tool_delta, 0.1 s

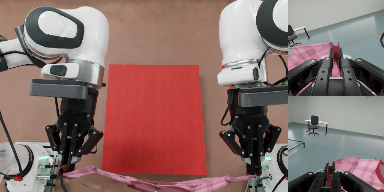R 226 507 10, 8 28 -96, -99 -12 -12, 12. L -169 491 10, -12 12 -99, -96 24 14, 12. Camera 1033, -2 95 32, 100 2 0

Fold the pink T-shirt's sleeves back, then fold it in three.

R519503510493504494489 L498503509502498494489
